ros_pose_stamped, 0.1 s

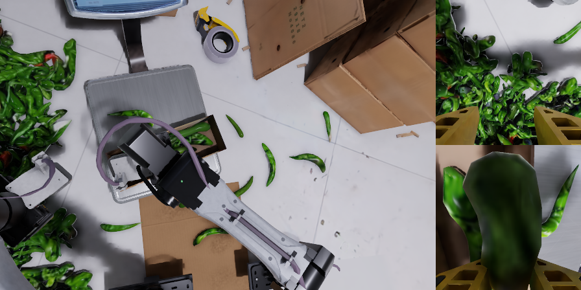R 372 166 198, 30 17 -94, 91 25 34, 24. L 278 397 267, -1 1 -100, -75 -67 0, 44. Camera 314 177 851, 9 -26 -96, -9 -96 25
right_pose: {position: {x: 0.3724, y: 0.1658, z: 0.1977}, orientation: {x: 0.592, y: 0.787, z: 0.162, w: 0.071}}
right_gripper: {position: 0.0242}
left_pose: {position: {x: 0.2783, y: 0.3967, z: 0.2666}, orientation: {x: -0.913, y: 0.408, z: 0.006, w: 0.001}}
left_gripper: {position: 0.0435}

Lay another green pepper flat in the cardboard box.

right_pose: {position: {x: 0.3703, y: 0.1562, z: 0.1557}, orientation: {x: 0.595, y: 0.789, z: 0.133, w: 0.079}}
right_gripper: {position: 0.0187}
left_pose: {position: {x: 0.2784, y: 0.3968, z: 0.2665}, orientation: {x: -0.913, y: 0.408, z: 0.006, w: 0.001}}
